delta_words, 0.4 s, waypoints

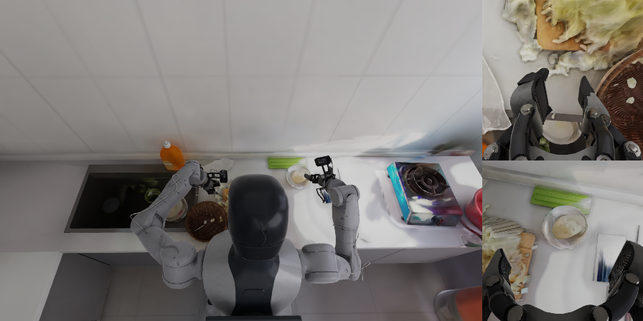R 382 1087 610, -21 59 78, 97 2 25, 121. L -141 1271 597, 40 92 4, 11 0 -99, 33. Camera 1379, 0 85 53, 100 0 0

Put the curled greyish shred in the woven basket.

L right 11 down 55 away 28 cw 4 open 1
